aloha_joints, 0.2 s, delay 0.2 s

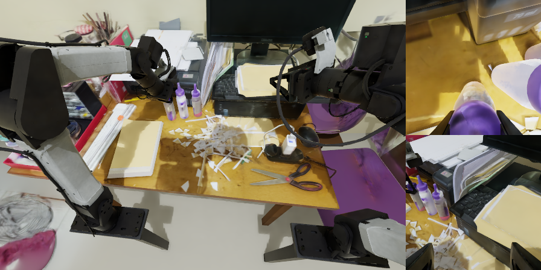R joints 17 60 51 -13 -22 -8, 320 -149 284, 71 60 -36, 64 -77 -1, 63. L joints -13 103 77 -39 1 2, 415 212 111, 41 -11 -91, -26 -96 0, 32. Camera -83 0 562, 59 10 -80, 10 -99 -5
[-0.223, 1.796, 1.342, -0.685, 0.020, 0.037, 0.32, 0.290, 1.054, 0.886, -0.232, -0.384, -0.142, 0.64]

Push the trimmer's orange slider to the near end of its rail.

[-0.223, 1.792, 1.348, -0.693, 0.019, 0.037, 0.53, 0.290, 1.054, 0.887, -0.232, -0.384, -0.142, 0.65]
